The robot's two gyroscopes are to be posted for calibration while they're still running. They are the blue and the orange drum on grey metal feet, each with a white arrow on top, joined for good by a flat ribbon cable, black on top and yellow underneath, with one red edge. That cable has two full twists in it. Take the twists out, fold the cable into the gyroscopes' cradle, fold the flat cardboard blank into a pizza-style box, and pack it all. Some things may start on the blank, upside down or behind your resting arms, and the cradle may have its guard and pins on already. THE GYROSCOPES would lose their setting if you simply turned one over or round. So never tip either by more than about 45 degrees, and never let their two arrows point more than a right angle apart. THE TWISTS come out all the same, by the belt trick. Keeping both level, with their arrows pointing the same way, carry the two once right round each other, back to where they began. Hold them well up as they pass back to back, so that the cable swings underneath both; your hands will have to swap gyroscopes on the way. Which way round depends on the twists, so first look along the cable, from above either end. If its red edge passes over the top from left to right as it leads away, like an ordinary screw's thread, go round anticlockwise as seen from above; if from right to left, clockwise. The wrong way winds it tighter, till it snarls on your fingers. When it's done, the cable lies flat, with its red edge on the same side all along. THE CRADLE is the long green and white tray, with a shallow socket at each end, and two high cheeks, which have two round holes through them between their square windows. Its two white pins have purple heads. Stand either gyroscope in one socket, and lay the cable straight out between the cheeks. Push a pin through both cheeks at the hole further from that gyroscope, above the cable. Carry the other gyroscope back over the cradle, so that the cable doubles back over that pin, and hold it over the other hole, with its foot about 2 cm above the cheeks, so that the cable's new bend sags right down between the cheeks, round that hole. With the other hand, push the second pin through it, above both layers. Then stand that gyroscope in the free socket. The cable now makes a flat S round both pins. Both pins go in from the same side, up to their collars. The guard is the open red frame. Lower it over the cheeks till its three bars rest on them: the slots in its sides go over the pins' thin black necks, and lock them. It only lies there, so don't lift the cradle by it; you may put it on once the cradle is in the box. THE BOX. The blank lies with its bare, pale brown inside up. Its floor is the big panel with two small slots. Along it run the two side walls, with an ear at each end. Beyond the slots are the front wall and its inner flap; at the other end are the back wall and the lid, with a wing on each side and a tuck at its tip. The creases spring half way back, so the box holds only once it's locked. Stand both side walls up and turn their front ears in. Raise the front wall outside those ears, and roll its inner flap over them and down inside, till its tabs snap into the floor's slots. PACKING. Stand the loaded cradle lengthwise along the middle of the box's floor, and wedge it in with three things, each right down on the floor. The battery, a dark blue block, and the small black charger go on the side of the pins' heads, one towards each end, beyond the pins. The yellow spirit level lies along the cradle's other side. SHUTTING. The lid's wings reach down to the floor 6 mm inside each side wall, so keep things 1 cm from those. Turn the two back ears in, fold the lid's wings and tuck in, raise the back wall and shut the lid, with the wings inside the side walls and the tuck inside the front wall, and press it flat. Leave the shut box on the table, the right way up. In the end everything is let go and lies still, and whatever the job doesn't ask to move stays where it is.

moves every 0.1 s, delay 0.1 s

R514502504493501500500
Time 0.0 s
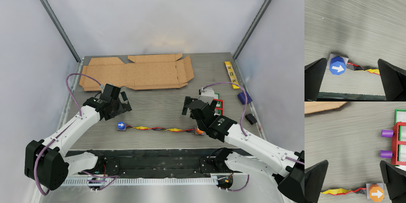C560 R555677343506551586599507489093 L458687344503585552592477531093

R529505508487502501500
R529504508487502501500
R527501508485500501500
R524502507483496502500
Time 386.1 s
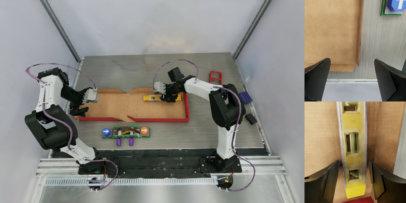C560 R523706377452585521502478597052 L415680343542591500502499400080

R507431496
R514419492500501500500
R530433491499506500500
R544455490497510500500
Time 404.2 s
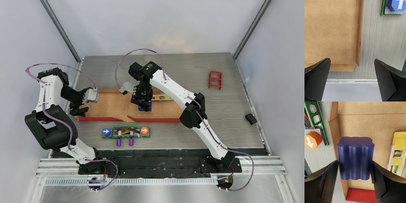C560 R491686351472595487507516599055 L415680343542591500502499400080

R492483492500499505490
R491480493501499506490
R492481493501499506490
R490485493499498506490
R489488494497498506490
R488490494496498506490
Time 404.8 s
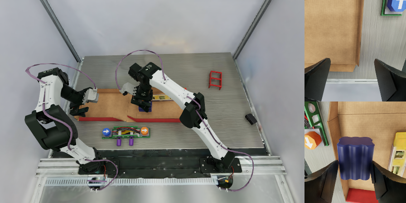C560 R491687351471595486506516598055 L415680343542591500502499400080

R490491493496498505490
R495494491494498503490
R496493490494498503490
R494492491494498504490
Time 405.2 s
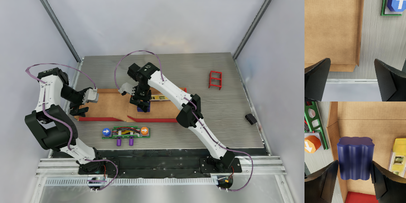C560 R488689351470594484505518598055 L415680343542591500502499400080

R495493490493498503490
R497490490494499503490
R496487491496499504490
R496484492497499504490
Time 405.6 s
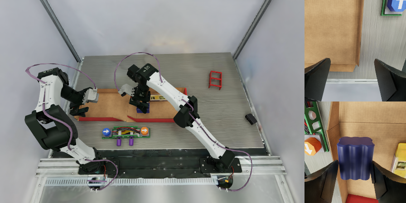C560 R488691350471594480505522597055 L415680343542591500502499400080

R495483493498499504490
R496483493498499504490
R496484493498499504490
R496484493498499504490
R495484494498499504490
R495484494498499504490
R495484494498499504490
R496485494498499504490
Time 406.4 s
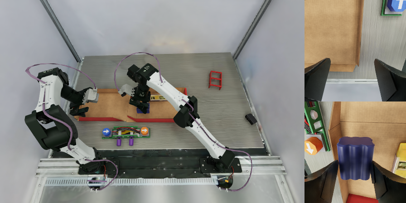C560 R488690350470593480504523597055 L415680343542591500502499400080

R497489496498499503490
R498492497
R498493498
R498493499
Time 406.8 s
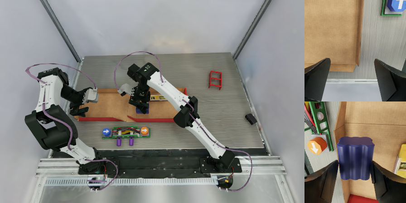C560 R487689349468592478503524597055 L415680343542591500502499400080

R499493500
R499493500
R500501500
R500510501501500501490
R501518502
R501522503
R494502509506501507490
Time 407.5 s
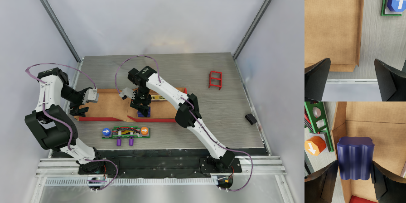C560 R491699345476592470505532595055 L415680343542591500502499400080

R487492516510501511490
R489489515509502510490
R495492510506502507490
R497494508505502505490
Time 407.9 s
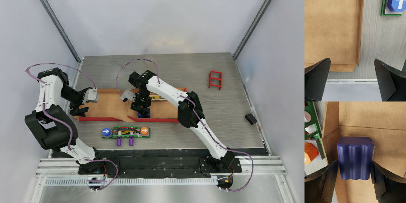C560 R488702347471592475503528596055 L415680343542591500502499400080

R498495508504502505490
R499494507504501504490
R499497507504501504490
R499500507504501503490
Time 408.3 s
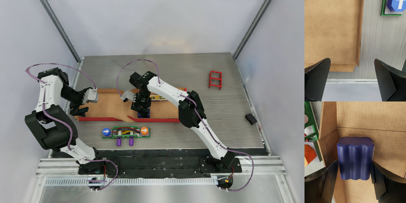C560 R488703347469592475503527596055 L415680343542591500502499400080

R498502507504501503490
R498501507504501502490
R498501507504501502490
R498501507504501502490
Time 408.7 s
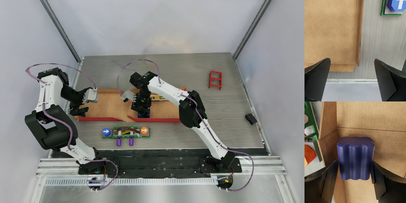C560 R488703347469592475503527596055 L415680343542591500502499400080

R498501507504501502490
R498501507504501502490
R498501507503501502490
R498501507503501502490
R498501507503501502490
R498501507503501502490
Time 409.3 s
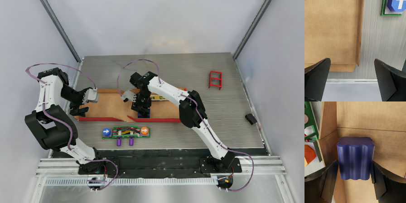C560 R488703348468592476503526596055 L415680343542591500502499400080

R499501506503501502490
R501500504
R501500504
R501500504
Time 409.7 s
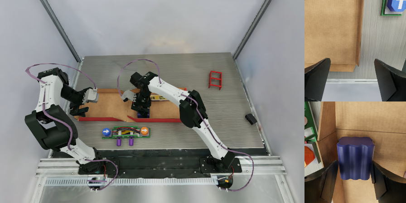C560 R488703348467591476503526596055 L415680343542591500502499400080

R501500504
R501500504
R501500504
R501500504
R501500504
R501501504
R501500504
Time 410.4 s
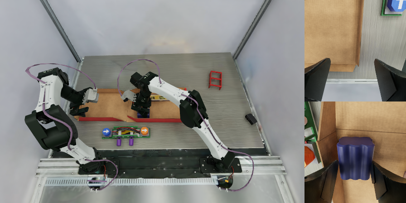C560 R488703348466591477503526597055 L415680343542591500502499400080

R500500504
R501501504
R501500504
R501500504
R500500504
R501500504
R501500504
R500501504
R501501504
R501500504
R501500504
R501501504
R501500504
R501501504
R500500504
R501501504
R501500504
R501500504
R501501504
R500500504
R500500504
R501500504
R501500504
R501501504
R500500504
R501500504
R500500504502501499514
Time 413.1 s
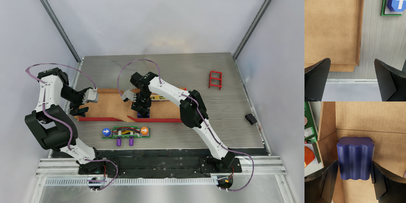C560 R488703348466591477503526597055 L415680343542591500502499400080

R501501504502501499509
R501500504502501499509
R502500503
R503500503
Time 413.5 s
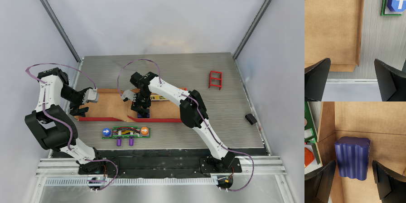C560 R487703348465591477502525597065 L415680343542591500502499400080

R503501502
R503501503
R503500503
R504486503
R505471505
R505462505
R513459502501501498500
R523468495498501495500
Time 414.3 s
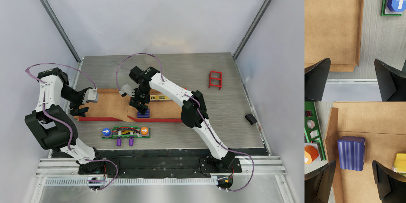C560 R485690352459590483502519598065 L415680343542591500502499400080

R529478491496500493500
R537477491497503494500
R544476492499505495500
R551478491499508494500
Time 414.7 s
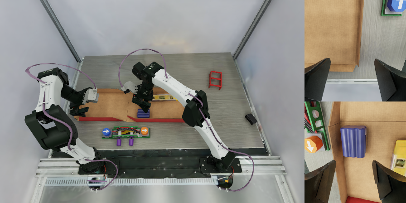C560 R494687350464591479506524597065 L415680343542591500502499400080

R550483496502509496500
R547492500504510497500
R548500499503511496500
R533501501503509497500
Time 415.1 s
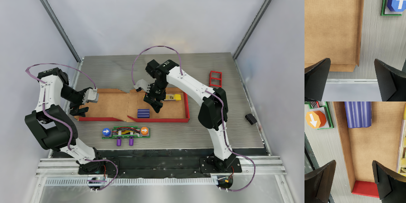C560 R510683347464592483515524596065 L415680343542591500502499400080

R532499503504509497505
R534499501504510497505
R544501498502512496500
R536499500502510496500
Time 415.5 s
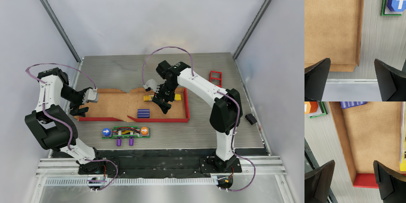C560 R521683347464592488523521595069 L415680343542591500502499400080

R536498501503511496500 L510501495500500499500
R537500499502510496500 L519502491500500498500
R545503495501512495500 L528502487500500497500
R537501498501510496500 L524499491
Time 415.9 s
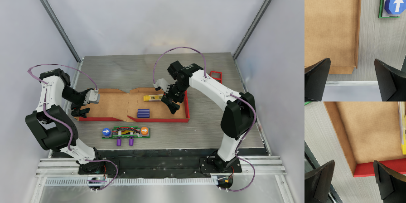C560 R532683347463593494532519593069 L419682340543590497500497400080

R537500499501510496500 L524497493503498497500
R537501498501509496500 L526499493502497496500
R545503495500511495500 L531502489501497495500
R538502497500509495500 L526500493502498495500
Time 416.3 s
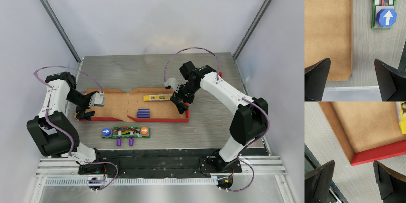C560 R543682346463593500543517589069 L426682337544590497499497400080

R538501497501508495506 L525499493502497495500
R538502496501507495506 L526500494503497495500
R546505493500508495500 L532502490502497495500
R539503496499507495500 L526500493502497495500
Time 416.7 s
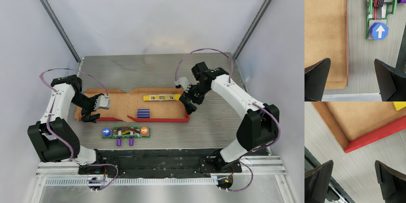C560 R555682345465593506553514584074 L433682333546589497498497400080

R538502496500506495500 L526499494502497495500
R538503495499506495500 L527500494502496495500
R546505491499508495500 L533503490501497494500
R538503493498506496500 L527501493501497495500
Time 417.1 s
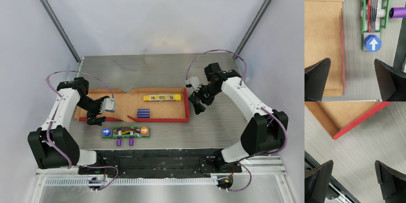C560 R566681346467593512561512579074 L441683330547588497498498400080

R538503492498506496500 L526500495502496495500
R538503492498505496500 L527501495502496494500
R545505489497507496500 L532502491501497494500
R536504489497505496500 L526500494501497494500
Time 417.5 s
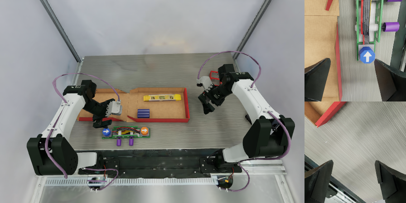C560 R579681346469593518568508572074 L448683327549587497498498400080

R534503489496505496506 L526500495501496494500
R535504488496505497506 L528501495501496494500
R543505486496507497500 L533502491501496494500
R536505486495506497500 L527500495502497494500
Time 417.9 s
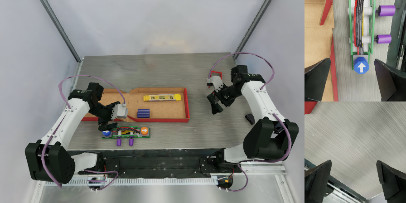C560 R591681345473593523575505566080 L455684323551586496498497400080

R533504486495505498500 L527500496501496493500
R533504487496505498500 L528501496501495493500
R540504487496507499500 L534502492501497493500
R533504489495506499500 L528500495501497494500
